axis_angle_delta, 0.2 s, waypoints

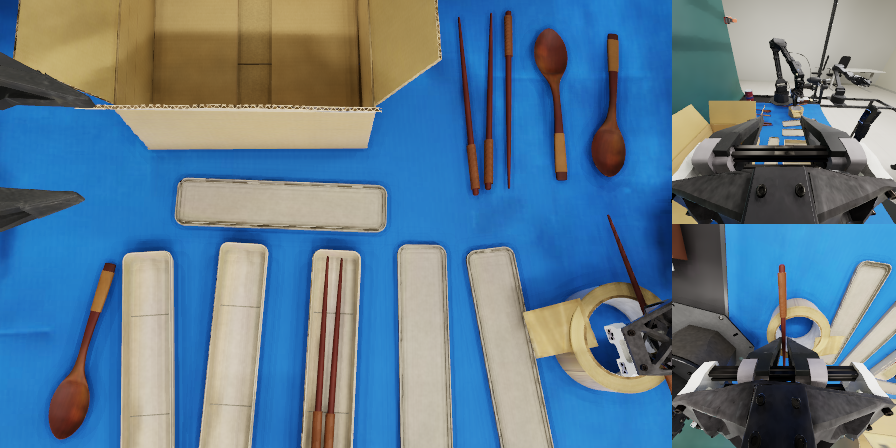R -102 -315 71, 1 -2 -100, -28 96 -2, 4. L -3 180 298, -1 -100 -1, -100 1 3, 61. Camera -135 12 681, 21 -2 -98, 1 -100 2

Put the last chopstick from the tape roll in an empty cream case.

right position: -0.4 3.0 3.3; rotation: 0.41 0.44 -0.80 2.4; gripper: 0.0
left position: 0.0 0.0 0.0; rotation: -0.05 1.00 -0.09 0.1
